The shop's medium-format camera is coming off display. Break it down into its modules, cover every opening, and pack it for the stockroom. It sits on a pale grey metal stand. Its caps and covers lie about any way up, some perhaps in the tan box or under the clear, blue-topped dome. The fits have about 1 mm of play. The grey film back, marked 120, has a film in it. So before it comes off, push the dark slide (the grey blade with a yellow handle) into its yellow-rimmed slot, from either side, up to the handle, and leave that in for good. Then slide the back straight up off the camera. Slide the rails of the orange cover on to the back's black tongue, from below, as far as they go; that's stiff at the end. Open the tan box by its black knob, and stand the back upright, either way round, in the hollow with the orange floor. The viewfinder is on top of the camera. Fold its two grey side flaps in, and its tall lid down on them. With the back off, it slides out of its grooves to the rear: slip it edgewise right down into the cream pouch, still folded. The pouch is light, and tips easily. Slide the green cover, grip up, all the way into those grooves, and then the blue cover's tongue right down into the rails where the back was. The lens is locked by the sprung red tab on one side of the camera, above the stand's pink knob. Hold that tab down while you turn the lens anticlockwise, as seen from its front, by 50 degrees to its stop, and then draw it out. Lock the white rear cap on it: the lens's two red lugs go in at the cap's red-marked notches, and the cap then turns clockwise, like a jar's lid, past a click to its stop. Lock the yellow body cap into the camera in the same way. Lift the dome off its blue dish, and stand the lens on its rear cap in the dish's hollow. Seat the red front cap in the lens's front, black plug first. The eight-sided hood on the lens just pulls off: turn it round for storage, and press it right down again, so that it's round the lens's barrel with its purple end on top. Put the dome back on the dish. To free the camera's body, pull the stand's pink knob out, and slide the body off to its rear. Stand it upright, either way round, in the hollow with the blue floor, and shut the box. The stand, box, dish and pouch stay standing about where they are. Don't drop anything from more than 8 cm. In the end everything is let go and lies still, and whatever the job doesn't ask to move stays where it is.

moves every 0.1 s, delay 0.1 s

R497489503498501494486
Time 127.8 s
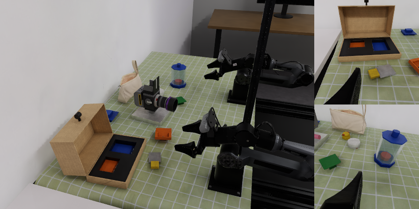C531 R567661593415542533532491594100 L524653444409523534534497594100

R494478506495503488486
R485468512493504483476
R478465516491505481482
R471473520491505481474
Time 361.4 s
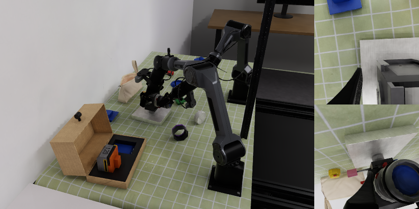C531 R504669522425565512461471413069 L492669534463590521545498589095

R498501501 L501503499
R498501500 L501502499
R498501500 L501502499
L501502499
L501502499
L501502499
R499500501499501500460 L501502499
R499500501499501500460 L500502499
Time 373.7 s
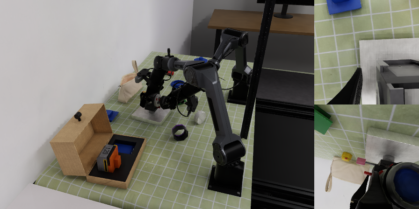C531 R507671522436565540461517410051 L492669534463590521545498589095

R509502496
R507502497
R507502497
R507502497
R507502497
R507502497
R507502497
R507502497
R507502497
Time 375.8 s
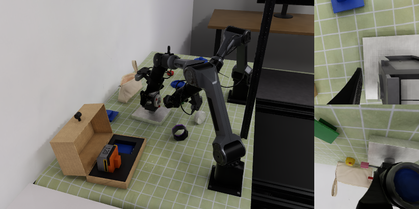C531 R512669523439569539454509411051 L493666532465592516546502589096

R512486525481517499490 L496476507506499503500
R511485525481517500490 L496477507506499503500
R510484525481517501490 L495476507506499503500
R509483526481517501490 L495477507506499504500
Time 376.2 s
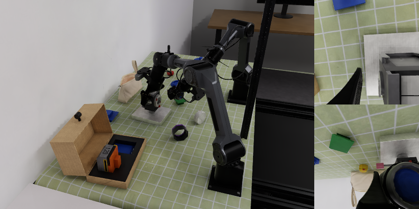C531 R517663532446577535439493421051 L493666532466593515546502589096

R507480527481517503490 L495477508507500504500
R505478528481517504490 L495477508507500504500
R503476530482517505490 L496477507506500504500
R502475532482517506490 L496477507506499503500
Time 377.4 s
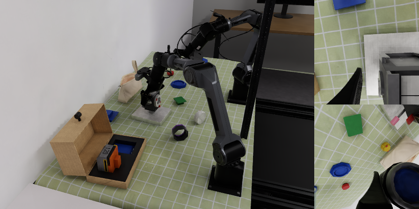C531 R522640564447582524415453475051 L493666532466593515545502589096

R500484523492511508490 L495477507507500504500
R502484524491513509490 L495477508507500504500
R504483527489515509490 L496477507506499504500
R507482531487518510490 L496477507506499504500
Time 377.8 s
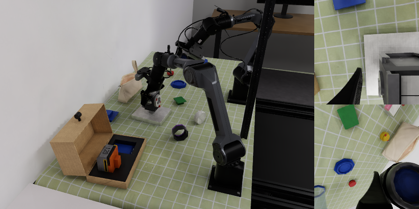C531 R525635574445580525417445491051 L493666532466593515545502589096

R509482531486519511490 L496477507506499503500
R509484527486519511490 L496477507507500504500
R509486525485519511490 L495477507507500504500
R509488522485518511490 L495477507507500504500
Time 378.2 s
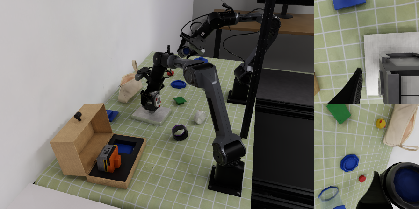C531 R530630585443578526423438517051 L493666532466593515545502589096

R510490520485518511490 L495477507506500504500
R509491517485518511490 L496477507506499504500
R508492514485517511490 L496477507507499504500
R504493509489513509490 L495477507507499504500
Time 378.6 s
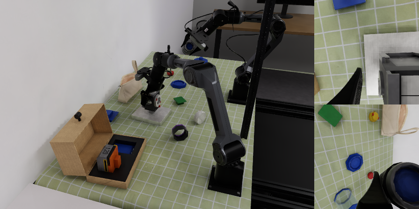C531 R536628592441577526435437542051 L493666532466593515545502589096

R502494508490511509490 L495477507506500504500
R502494507490510508490 L495477507506500504500
R502494508491511508490 L496476507506500504500
R500494505493508507490 L496476507507499504500
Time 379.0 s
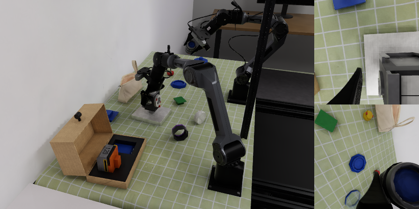C531 R539628595440576525445438556051 L493666532466593515545502589096

R500495505492509507490 L495477507507499504500
R501495506491510508490 L495477507507500504500
R501495506489511509490 L495477507506500504500
R499494504492508508490 L496477507506500504500
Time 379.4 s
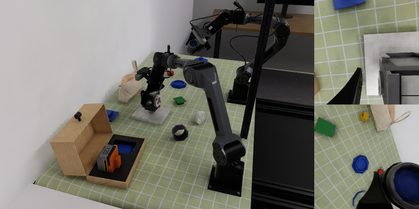C531 R542628596439576524454441567051 L493666532466593515545502589096

R497494503496505506490 L495476507507499504500
R495494503499503504490 L495477507507499504500
R495494503500502504490 L495477507506499504500
R494494503500501503490 L496477507506500504500
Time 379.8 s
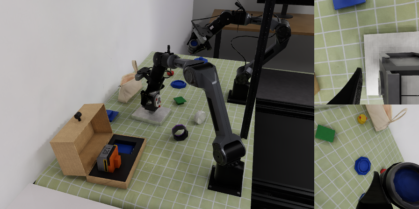C531 R543628597438575523459444572051 L493666532466593515545502589096

R494495503501500503490 L496476507506500504500
R494495503501500503490 L495477507507500504500
R494494503501500503490 L495477507507500504500
R494494503501500503490 L495477507506499504500
R495495503501500503490 L496476507506499504500
R494494503501500503490 L495476507507499504500
R494495504501500503490 L495476507507500504500
R494495504501500503490 L495476508507500504500
R494494503501500503490 L495477507506500504500
R494494503501500503490 L495477507506499504500
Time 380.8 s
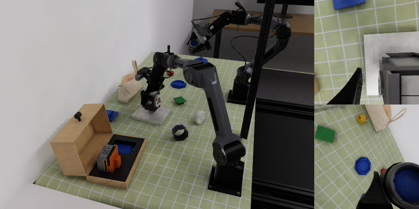C531 R543628597438575523460444573051 L493666532466593515545502589096

R494495503501500503490 L495476507507499504500
R494495503501500503490 L495476507507499504500
R494494503501500503490 L495476507507500504500
R494495503501500503490 L495476507506500504500
R494494503501500503490 L496477507506500504500
R494495503501500503490 L495476507507499504500
R494495503501500503490 L495476507507499504500
R494494503501500503490 L495477507507499504500
R494494503501500503490 L495477507506500504500
R494495503501500503490 L495477507506500504500
R494495503501500503490 L504461509510501505500
R494495503501500503490 L512446511513502506500
R495495503501500503490 L527435512516505507500
R494494503501500503490 L539430514518507507500
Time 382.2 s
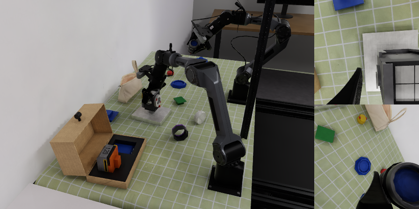C531 R543628597438575523460444573051 L495664532466593516546502589096

R495495503 L545442513517508505494
R496496502 L545455512515508503494
R496496502 L542465510513507502500
R496496502 L541474508511507500495
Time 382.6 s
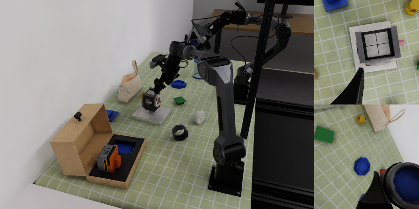C531 R543628597437574523460444573051 L509651533465590527555496583091

R496496502 L541480506510507499495
R496496502 L542484505510507499500
R497497502 L540489503508506499500
R497498502 L539492502507506498500
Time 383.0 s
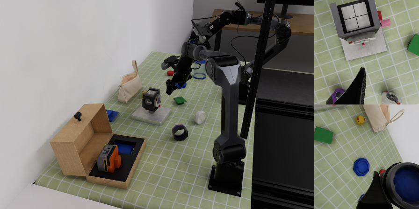C531 R542628597437574523461443572051 L523652531470590531562494578086

R498498501 L537494501507505498500
R499499501 L535498499506505498494
L534500497505505498494
L533502497504505497500
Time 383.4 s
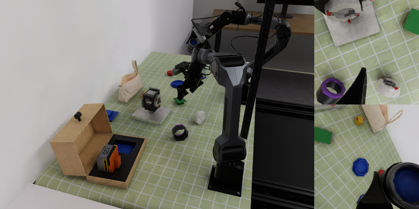C531 R542627597436573524461443572051 L538659527476593529569495573082

L530504495503504497500
L528505494503504497500
L525505494503503498500
L518497500505502499500
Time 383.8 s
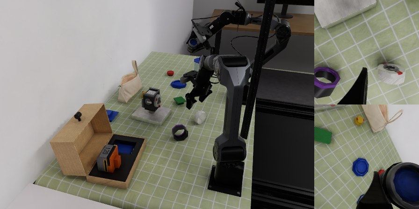C531 R542627597436573524461443572051 L548667521481596522573498568081

L514495502505501499500
L511494503505501499500
L510494502505501499500
L509493504506500499500
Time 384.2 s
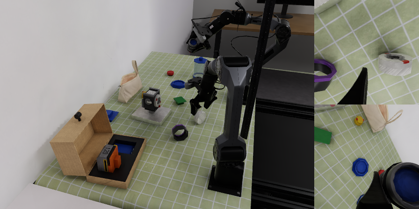C531 R542627597436573524461443572051 L552672517483597518575501566081

L507492506506500499500
L506490508507499499500
L506490509507499499500
L506490509507499499500
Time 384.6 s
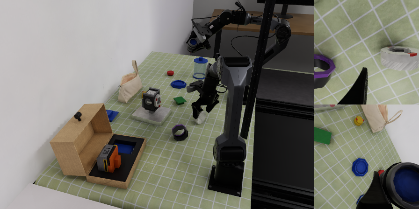C531 R542627597436573524462443572051 L554675514483597515576503565081

L506490509507500499500
L506490509507500499500
L504489511507499499500
L503487513508499499500
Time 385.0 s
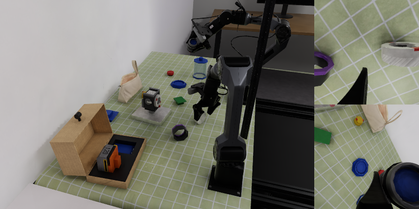C531 R542627597436573524462443572051 L555677512484598513577504564081

L502486514508499499500
L502486514508499499500
L502486514508499499500
L501486514508499499500
L501486514508499499500
L501486513508499500500
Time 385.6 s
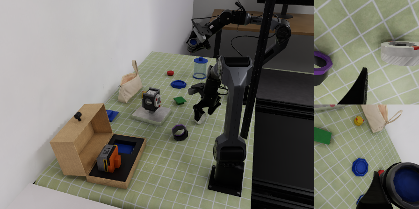C531 R542627597436573524462443572051 L556677512484598514577503564081

L501486512507499500500
L500486512507499500500
L500486512507499500500
L500487511507499500500
L500487511507499500500
L500486512507499500500
L500487511507499500500
L500487511507499500500
L500487511507499500500
L500486511507499500500
L500487511507499500500
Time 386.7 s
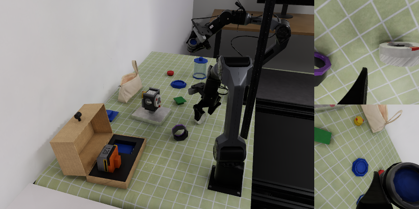C531 R542627597436573524462443572051 L556676512485598515577502564081

L500489509505499500500
L500490508505499500500
L500490508505499500500
L500491508504499500500
L500491508504500500500
L500491508504500500500
L500491507504500500500
L500491507504500500500
L498500510504499500500
L496507512505499500500
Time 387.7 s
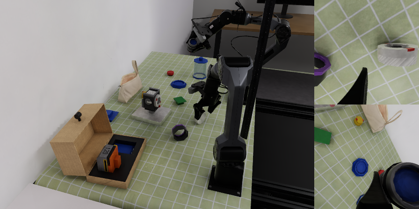C531 R542627597436573524462443572051 L556675513485597517576501565081

L495512513505498500500
L496510510504498500500
L495508508503498500500
L494507507503499500500
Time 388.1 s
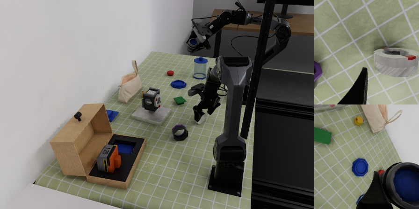C531 R542627597436573524462443572051 L556680515485597519576499565081

L494507507
L494506507
L495503507
L495503506
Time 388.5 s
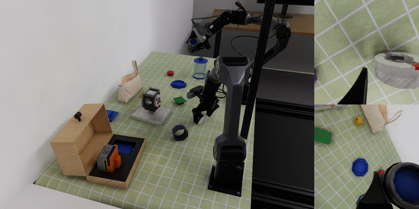C531 R542627597436573524462443572051 L556683516486597519576498566081

L495503506
L495503506
L496501505
L496499505
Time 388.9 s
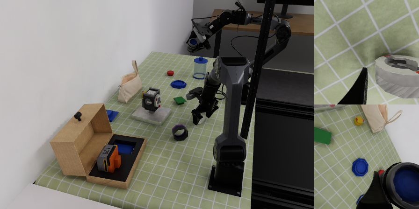C531 R542627597436573524462443572051 L555685517486597519576498565081

L497498505
L497497505
L497497504
L497496505
L497497504
L497496505
L497496505
L497496505
L497496504
L497496505
L497497504
L497497504
L497497504
L497497504
L497497504
L498497503
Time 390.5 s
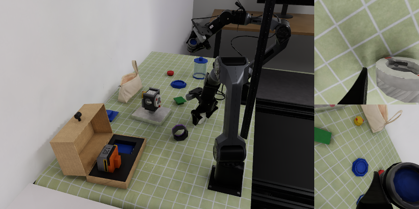C531 R542627597436573524462443572051 L555685517486597520576498565081

L499497503
L500497503
L500497503
L500497503
L500497503
L500497503
L500497503
L500498502
L500498501501500500460
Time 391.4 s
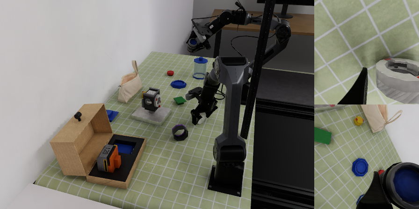C531 R542627597436573524462443572051 L554685517485597520575498566081

L500499501501500500460
L500499501500500500460
L500499501500500500460
L500499500500500500460
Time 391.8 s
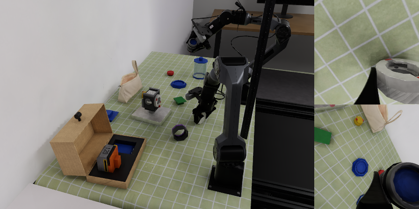C531 R542627597436573524462443572051 L554685518485597521575497566058

L500499500500500500460
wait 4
R491501489496496499490 L500488499
R482503478491491499490 L500476499
R475503467488487499490 L500473497500494498490
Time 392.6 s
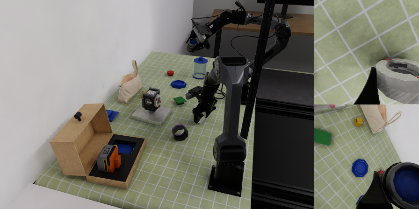C531 R541626596435573521461444573051 L554683518485597521575497566058

R473505461486484498490 L501476494499488496490
R480503468489487498490 L501486494498488496490
R483502470490488499490 L498491494499483494490
R484500471490489500490 L495493495500480493490
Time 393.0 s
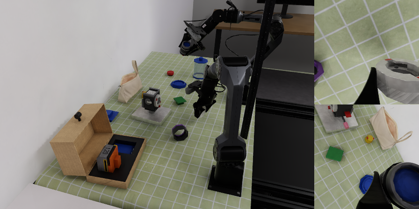C531 R531628587434575503450454573051 L554676518485597520568496573058

R483500469489488500490 L488489497502476493490
R483499468489488500490 L483486500503475494490
R484498469489488500490 L474482502505476495490
R485498471490489500490 L468479503507477497490
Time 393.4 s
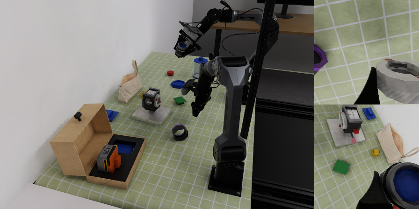C531 R524628579434574487443461573051 L548673518486597518548490587058

R490499477493492500490 L474483502506483498490
R493499480494493500490 L473483502506486499490
R493498481494493500490 L470482501506487500490
R492497481493492501490 L465479501507487501490
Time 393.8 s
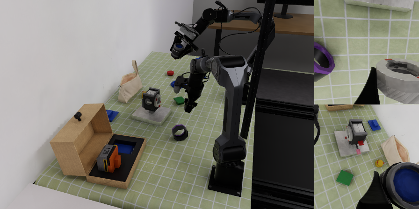C531 R520628573434571477439466571051 L538667520483596523530483594058

R495498484495494500490 L475484500505490501490
R496498484495494500490 L474484499505492502490
R496497483495494500490 L469482497506492503490
R494497481494493501490 L463479497507491504490
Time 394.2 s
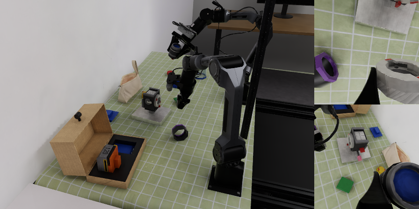C531 R516627569434569471436468570051 L528662520479594526519478596058

R497498483495494500490 L471483498506494504490
R497498484495494500490 L470482498506495505490
R496497484494494500490 L467481497506495507490
R495497482494493501490 L461477496507495508490
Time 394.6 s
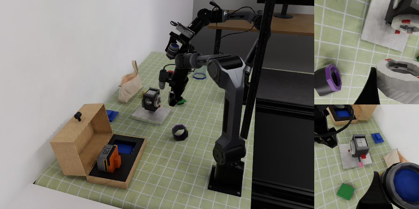C531 R514626566434566465434470569051 L517657518473592529511473596058

R497497484495494501490 L470482497506496507490
R497497484495494501490 L470481496505497508490
R497496484495494501490 L467480494505497509490
R495496483494494501490 L462477492505497510490
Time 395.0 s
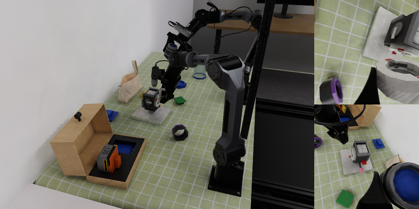C531 R511625564433563460432472568051 L508653516466589531507469595058

R498497485495495500490 L469481493504498508490
R498497485495495500490 L470481492504498509490
R498496485495494501490 L468479490504498510490
R497496484495493501490 L462476488504498512490
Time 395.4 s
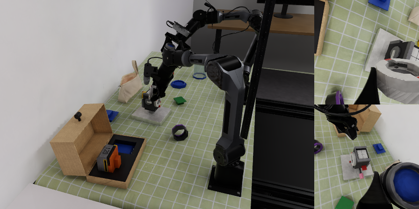C531 R508624561433560455431473567051 L497647513457584533505466594058

R499497485496494501490 L471480492503499510490
R499496485496495501490 L471480490502499511490
R498496485495495501490 L469479488502499512490
R497495485495495501490 L464476485502499513490
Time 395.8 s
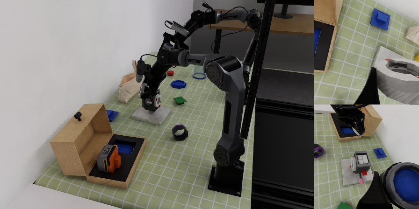C531 R506623559434557452430474566051 L488643510449579533505464593058

R498496487496495501490 L471479489502500511490
R499496487496495501490 L472479488501500512490
R499495487496495501490 L469478487500501514490
R499495486495495501490 L464475484499501516490
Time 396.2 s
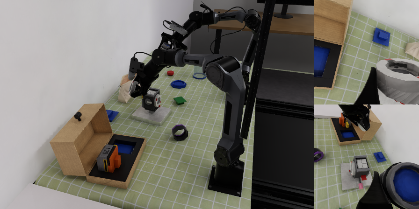C531 R504622557433554449429475566051 L477637504439572532507464593058

R500496487496495501490 L472479487500501513490
R500496487496495501490 L472479488499502514490
R499495486496495501490 L469478487497502515490
R499495485495495501490 L466476486497503517490
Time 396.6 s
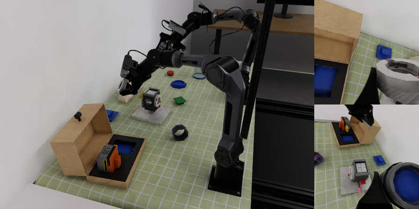C531 R502621555433551446429475566051 L468632499429564531512467594058

R498494485495494502490 L463476487495505520490
R497494485494494502490 L461479490493508522490
R497493485494494502490 L464482499491511523490
R497493485494494502490 L468485506491513522490
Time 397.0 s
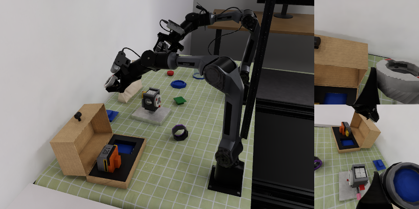C531 R500620554433548443428476565051 L458626495420552531520473594058

R498493485495495502490 L476490517491516520490
R499493486495495502490 L482493524492518519490
R500494486495495502490 L490497531493521517490
R500494487496495502490 L495500536494522516490
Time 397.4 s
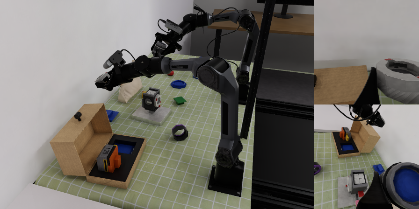C531 R497618552433543440428477565051 L449624499416536542541490591058

R500494487496495502490 L502503540494523514490
R501494488496495501490 L507506542495524513490
R502495488496495501490 L513507544496525512490
R503495488497495501490 L518508546497525510490
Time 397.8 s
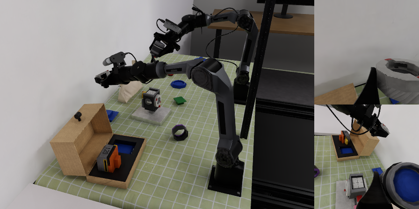C531 R495617551432540438427477565051 L450627509424527559562504578058

R504496489497495501490 L515506534499518506490
R504496489497495501490 L519505534500518505490
R504496489497495500490 L521505535500520505490
R504496489498496500490 L518503530500516504490
